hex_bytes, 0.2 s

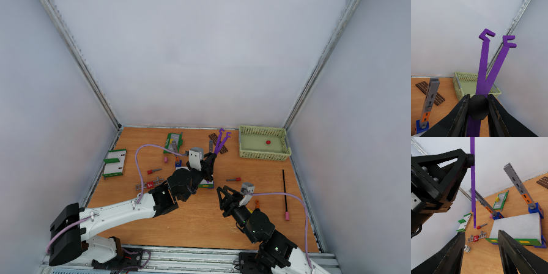R 66 628 256, -54 7 84, 66 65 36, 37. L 25 560 362, 57 3 82, 76 -40 -51, 21. Camera 895, 0 77 63, 100 0 0

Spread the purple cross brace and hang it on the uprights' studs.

80080080080080080096B71D87A7DD7D37AD7E8FFF
